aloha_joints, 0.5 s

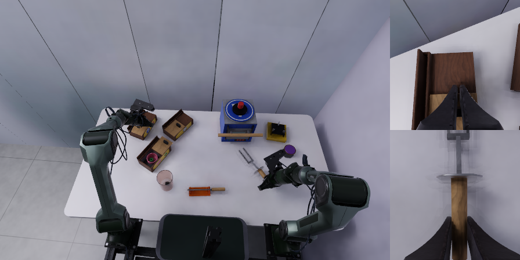R joints -3 91 -22 38 14 -72, 233 -283 43, 25 14 -96, 54 -84 2, 18. L joints 11 124 -80 -47 22 69, 522 315 66, 56 -21 -80, -36 -93 -1, 3. Camera -146 17 981, 56 3 -83, 5 -100 0
[0.186, 2.160, -1.392, -0.812, 0.391, 1.208, 0.03, -0.052, 1.580, -0.389, 0.667, 0.248, -1.259, 0.18]

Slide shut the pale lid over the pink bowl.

[0.172, 2.085, -1.380, -0.672, 0.448, 1.052, 0.03, -0.182, 1.266, -0.222, 0.483, 0.228, -0.784, 0.00]
